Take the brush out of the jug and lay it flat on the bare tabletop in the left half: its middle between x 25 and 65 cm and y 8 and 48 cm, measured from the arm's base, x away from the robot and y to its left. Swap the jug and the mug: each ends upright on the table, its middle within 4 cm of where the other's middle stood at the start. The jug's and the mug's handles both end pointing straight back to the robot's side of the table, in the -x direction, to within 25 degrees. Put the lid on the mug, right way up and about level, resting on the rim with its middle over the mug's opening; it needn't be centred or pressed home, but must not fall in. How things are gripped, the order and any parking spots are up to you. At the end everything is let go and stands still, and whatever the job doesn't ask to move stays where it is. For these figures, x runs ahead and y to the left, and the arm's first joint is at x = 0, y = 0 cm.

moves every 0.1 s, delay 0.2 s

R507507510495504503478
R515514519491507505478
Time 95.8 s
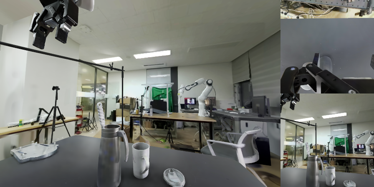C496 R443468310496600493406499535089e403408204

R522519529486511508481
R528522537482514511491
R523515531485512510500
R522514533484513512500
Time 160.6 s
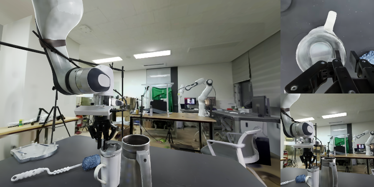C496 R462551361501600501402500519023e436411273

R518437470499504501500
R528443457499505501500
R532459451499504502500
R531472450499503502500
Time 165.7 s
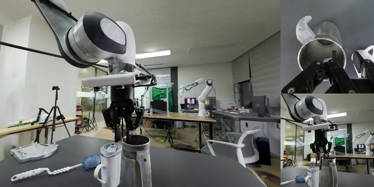C496 R489532326503600499405503532034e426401248

R503509505
R503506505
R503505505
R503505505
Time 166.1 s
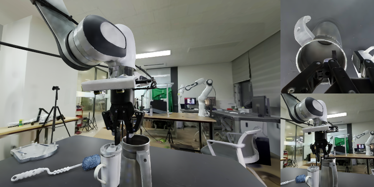C496 R489534326502600499405503532034e427402249

R502505505
R502505505
R502505504
R502504504
R502503504
R502503504
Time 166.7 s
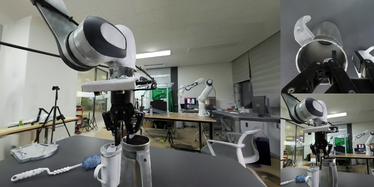C496 R490534326502600499405503532034e427402250

R502503504
R501502504
R501502504
R501500504
R501500503
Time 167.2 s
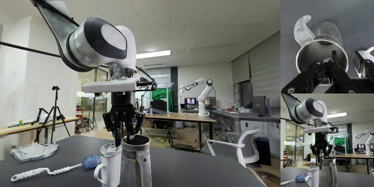C496 R490535326502600499405503531034e428402250

R500499503
R500499503
R500499502
R500499502
R500499502
R500499502
R500499502
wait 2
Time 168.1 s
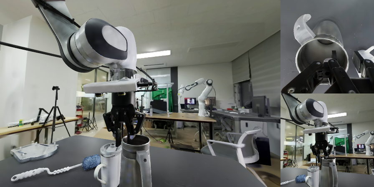C496 R490535327502600499405502531034e428402251

hold
hold
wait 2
R499500499500500500466
R499500499500500500466
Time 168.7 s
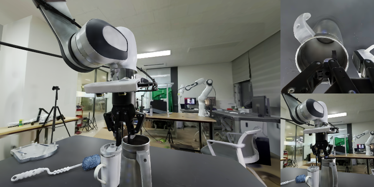C496 R490535327502600500405502531034e428402251

R499500499500500500470
R499500499500500500479
R500500499500500500489
R500500499500500500494
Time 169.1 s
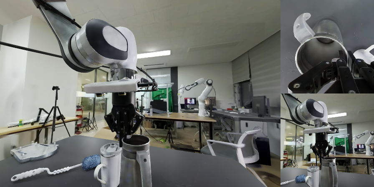C496 R490535327502600500405502531009e428402251

R499500499500500500494
R499500499500500500494
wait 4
R500489501500501500494
R500479502500503500494
R503469516500509500494
R506460530500515499494
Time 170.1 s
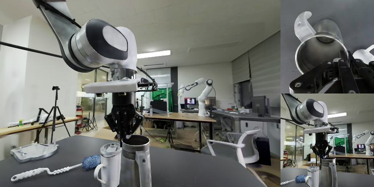C496 R490535327502600499405502531007e428402251

R509463542500519499494
R510472549500520499494
R510483547500519499494
R512493549499520499494
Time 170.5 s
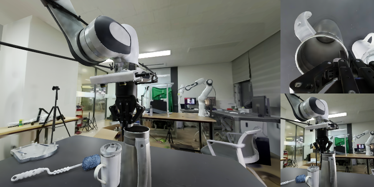C496 R491527334501600500409501542007e429402252

R513497550498521500494
R513498545498519499494
R515497547498519499494
R516495548498520498494
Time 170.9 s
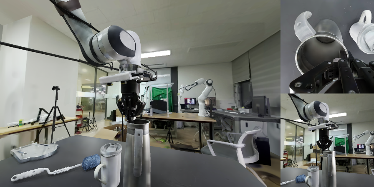C496 R493525347500600501419500558007e433405258

R515494543497518498494
R516494545497519497494
R517495547497520497494
R517495543497518497494
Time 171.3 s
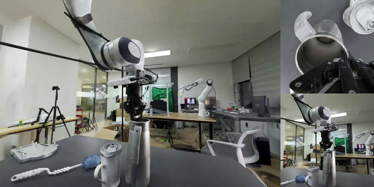C496 R496525361499600501432498573007e440410267

R518500543497518497494
R519503539497517496494
R518504533496514496494
R516508526496512496494
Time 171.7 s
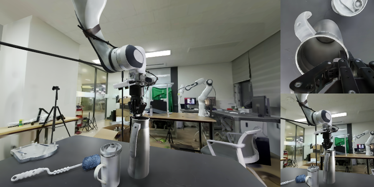C496 R498526373498600501445498583007e444415275

R514509520496511496494
R513508515497510496494
R511504509497507496494
R510502506497505495494
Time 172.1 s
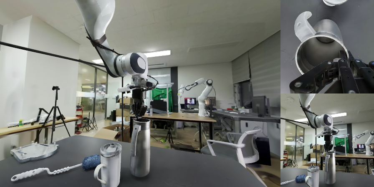C496 R500530379497600501452498588007e447420281

R508501504497504495494
R507501503497503495494
R507501502497503495494
R507502502497503495494
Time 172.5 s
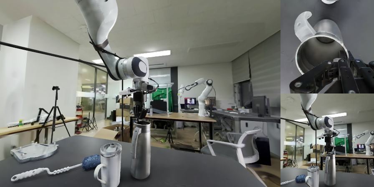C496 R501533381497600500455498589007e449422283

R508502502498502495494
R508501502498502495494
R508501501498502495494
R508501501498502495494
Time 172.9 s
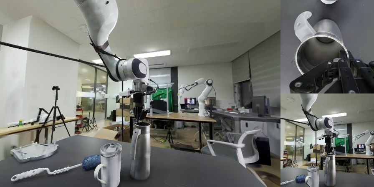C496 R501534381496600500455499590007e449423284

R508501501498502495494
R508501501498502495494
R508501501498502495494
R506501502498502495494
R504500502499501497494
R502499502
R502499500
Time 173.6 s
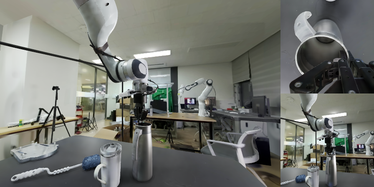C496 R503535381500600498457502590007e448424285

R502499500
R501499500
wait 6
R501498500500500499540
R501497500500500499540
R500489500500500500540
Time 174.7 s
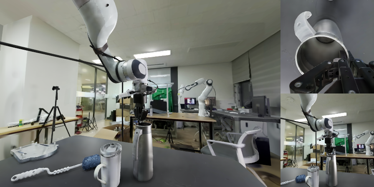C496 R503535381501600498457502590008e448424285

R498482499500500500540
R497471497500500501540
R495461494499500501540
R494444492498500502540
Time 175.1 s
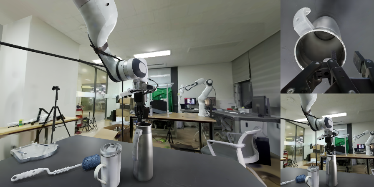C496 R504532383502600499457502590041e448424285

R493432491498500502534
R492447491498500502525
R492468492499500502516
R491489492498500503507
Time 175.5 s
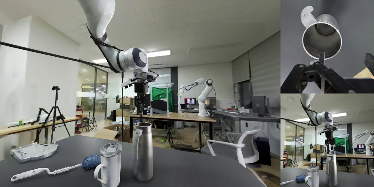C496 R505517383503600499457502590077e446421283

R492501492498500503500
R492504493498500503500
R492504494498500503500
R492504494498500503500
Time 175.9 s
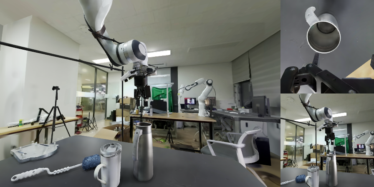C496 R505511383504600499457502590089e445419281

R492504494498500503500
R493504494499500503500
R493504494499500503500
R494503495
R494503496
R494502496
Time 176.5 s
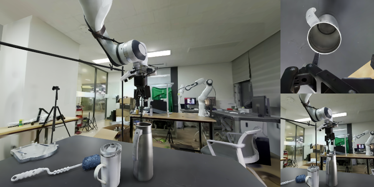C496 R505511382503600498457503590089e445419281

R494502496
R494502496
R493502496
R493502496
R494502497
R494502497
R494501497
R494501498
R495501498
R495501498
R495501498
R495501498
R495501498
R495501498
R497501498
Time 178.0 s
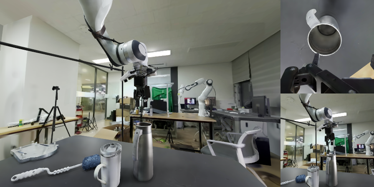C496 R504512382502600498458503591089e445419281

R498500498
R499499498
R499499498
R499499498
R499499498
R499499498
R500498499
R500498499
R500498499
R500498499
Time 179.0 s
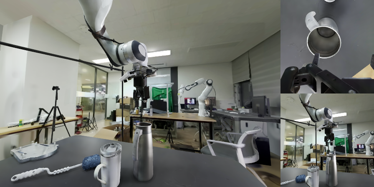C496 R503512382501600498458502591089e445419281

R500498499
R500498499
R500498499
hold
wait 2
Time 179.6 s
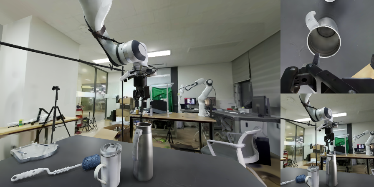C496 R503512382501600498457502590089e445419281

hold
hold
hold
hold
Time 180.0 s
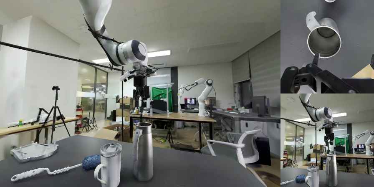C496 R503512381501600498457502590089e445418280

done
